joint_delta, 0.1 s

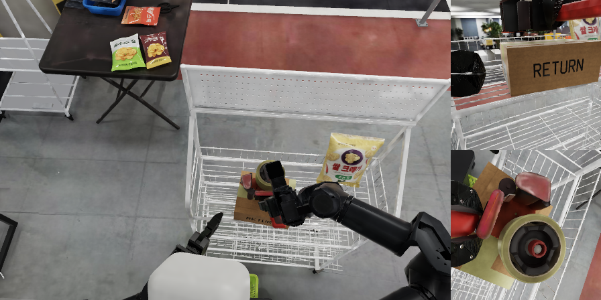R joints -83 -63 90 -120 -132 43 -58, 425 -181 161, 37 10 -92, 34 -94 3, 30. L joints -3 37 -63 -119 -70 37 -12, 394 -15 87, 81 -48 -33, -28 17 -94, 0. Camera 60 -40 1218, 47 1 -88, 2 -100 0

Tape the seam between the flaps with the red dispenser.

R519509508523516490521470 L500500500497501499500500
